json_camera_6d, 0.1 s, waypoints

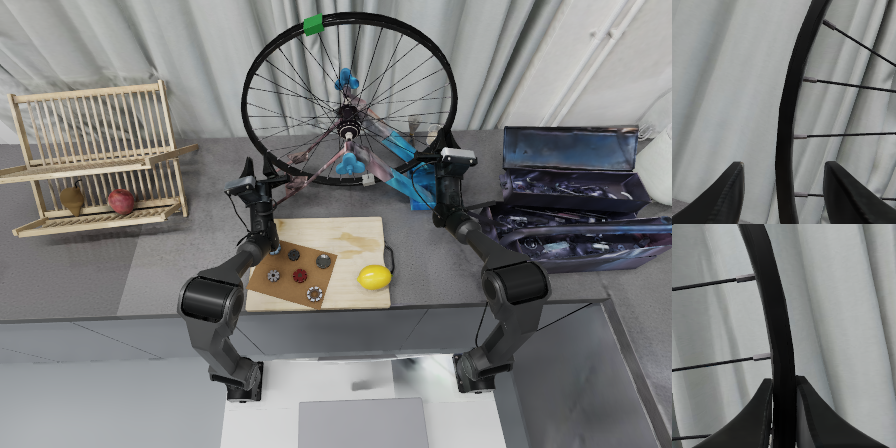R 277 -232 890, 2 -97 26, 98 7 17, 11. L -203 -167 906, -12 -95 29, 94 -20 -27, 42. Camera 904, -2 -51 -86
{"right": {"position": [0.277, -0.232, 0.890], "rotation": [0.178, -0.252, -0.951, 0.984, 0.070, 0.166], "gripper": 0.011}, "left": {"position": [-0.203, -0.167, 0.906], "rotation": [-0.318, -0.236, -0.918, 0.941, -0.199, -0.275], "gripper": 0.042}}

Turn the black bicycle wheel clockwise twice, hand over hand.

{"right": {"position": [0.276, -0.229, 0.898], "rotation": [0.209, -0.267, -0.941, 0.978, 0.067, 0.199], "gripper": 0.000}, "left": {"position": [-0.202, -0.183, 0.914], "rotation": [-0.312, -0.249, -0.917, 0.945, -0.184, -0.271], "gripper": 0.042}}
